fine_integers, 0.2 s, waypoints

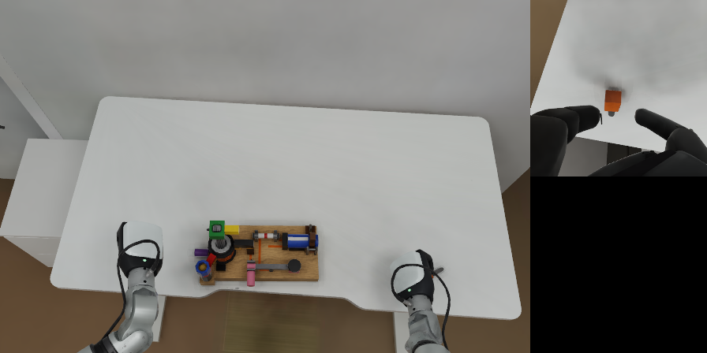R 300 -411 46, 29 -53 -80, 86 50 -2, 34, tips -11 87 192, -12 137 196, -17 98 120, -37 101 116, -58 103 121. L 336 249 169, 34 37 -86, 94 -17 30, 34, tips -6 79 199, -5 128 203, 5 92 124, 26 97 121, 46 101 126. Camera -3 -30 1193, 45 0 -89, 0 -100 0
30024,-41086,4584,12647,22161,-4553,3353,-1084,8686,19230,-1201,13731,19584,-1686,9787,12017,-3748,10092,11624,-5790,10278,12056,33573,24946,16870,-22288,-19838,-8040,3435,-572,7889,19909,-467,12827,20342,520,9189,12446,2552,9734,12127,4555,10058,12588

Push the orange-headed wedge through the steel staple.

29615,-41825,4572,12783,22051,-4784,4024,-1088,8740,19208,-1200,13721,19580,-1686,9788,12015,-3748,10092,11623,-5790,10279,12055,33594,24935,16861,-22280,-19839,-8049,3917,-572,7940,19891,-468,12806,20333,519,9191,12443,2552,9736,12125,4555,10059,12586
